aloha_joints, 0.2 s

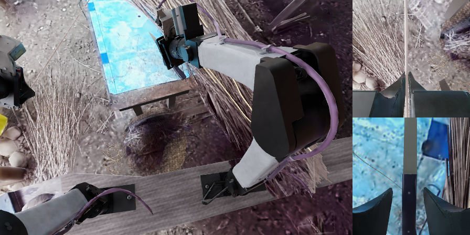R joints 17 110 72 -8 -8 -8, 454 -50 19, 61 33 -72, 47 -88 0, 44. L joints 34 85 65 -41 28 54, 317 358 94, 62 -14 -77, -40 -90 -16, 3. Camera 63 6 532, 30 -10 -95, -12 -99 6
[0.598, 1.478, 1.133, -0.710, 0.493, 0.938, 0.03, 0.293, 1.918, 1.249, -0.146, -0.134, -0.136, 0.51]

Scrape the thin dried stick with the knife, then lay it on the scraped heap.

[0.598, 1.478, 1.133, -0.710, 0.491, 0.938, 0.00, 0.289, 1.929, 1.254, -0.146, -0.142, -0.141, 0.46]
